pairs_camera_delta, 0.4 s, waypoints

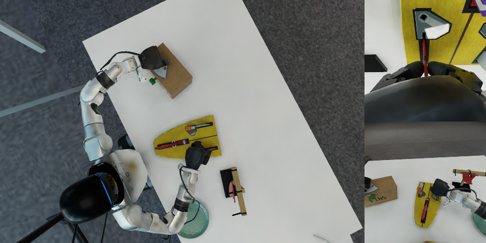R 102 134 976, 56 -9 82, -20 -98 3, 3, tips -20 77 118, -20 95 119, -53 48 55. L -108 -244 934, 9 2 100, 99 -8 -8, 7, tips 21 76 118, 26 100 116, 58 47 55. Camera 1049, 0 -4 -100

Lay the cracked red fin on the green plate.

R: position x=+0 y=+0 z=+0 rotation rx=+0.0 ry=-0.1 rz=-0.1 grip=-3 index index_x=+0 index_y=+0 index_z=+0 middle middle_x=+0 middle_y=+0 middle_z=+0 | L: position x=-14 y=-1 z=+10 rotation rx=-1.4 ry=-2.6 rz=+0.9 grip=-1 thumb thumb_x=+0 thumb_y=+0 thumb_z=+0 index index_x=+0 index_y=+0 index_z=+0
